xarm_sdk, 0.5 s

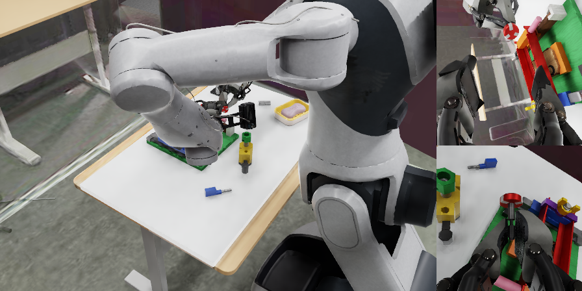R 363 -57 155, -22 92 -34, 87 34 35, 7. L 323 48 198, 38 -86 -34, -30 24 -92, 54. Camera -219 846 883, 43 -64 -64, -83 -56 0
right.set_servo_cartesian([363.1, -56.8, 154.8, 133.7, -60.8, 153.6])
right.set_gripper_position(46)
left.set_servo_cartesian([322.7, 47.7, 197.6, -110.3, -9.8, -152.6])
left.set_gripper_position(381)

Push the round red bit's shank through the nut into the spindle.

right.set_servo_cartesian([356.9, -34.1, 161.2, 122.9, -66.9, 162.6])
right.set_gripper_position(0)
left.set_servo_cartesian([321.1, 47.3, 195.5, -110.4, -9.8, -152.9])
left.set_gripper_position(389)
